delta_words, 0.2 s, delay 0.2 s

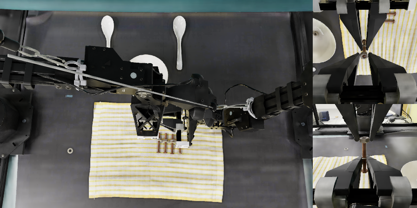R -16 700 163, -100 0 1, 1 1 100, 4. L -21 652 164, 2 100 -1, -1 -1 -100, 13. Camera 797, -1 96 27, 100 1 0

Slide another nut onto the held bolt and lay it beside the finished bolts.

R right 0 close 4 L down 11 tipleft 2 close 13
